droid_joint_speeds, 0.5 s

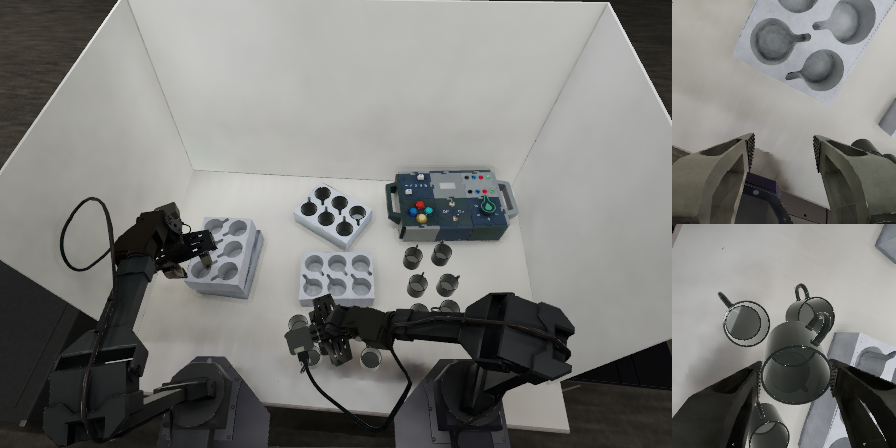R joints 66 0 46 -1 19 -45, 142 36 139, 16 40 -90, 90 31 30, 48. L joints 8 -17 33 -1 72 -16, 262 323 242, 1 -1 -100, 39 -92 1, 46. Camera -104 -24 1030, 53 2 -85, 0 -100 -2

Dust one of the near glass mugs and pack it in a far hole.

[-0.11, 0.06, 0.15, 0.06, -1.73, 1.20, 0.47, 0.00, 0.00, 0.00, 0.00, 0.00, 0.00, 0.32]
